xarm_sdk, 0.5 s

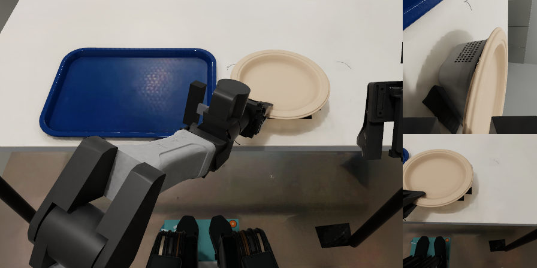R 342 -250 214, 75 -1 -66, 1 -100 2, 73. L 532 -119 68, 80 -43 -42, 37 -21 91, 10. Camera 60 24 625, 59 0 -81, -1 -100 -1
right.set_servo_cartesian([342.3, -250.1, 214.3, 177.9, -48.7, 2.1])
right.set_gripper_position(841)
left.set_servo_cartesian([532.2, -119.4, 68.3, 114.9, -0.5, 61.5])
left.set_gripper_position(113)

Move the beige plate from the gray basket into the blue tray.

right.set_servo_cartesian([342.3, -250.1, 214.1, 177.9, -48.6, 2.1])
left.set_servo_cartesian([530.5, -116.4, 62.8, 116.4, -0.4, 62.0])
left.set_gripper_position(46)
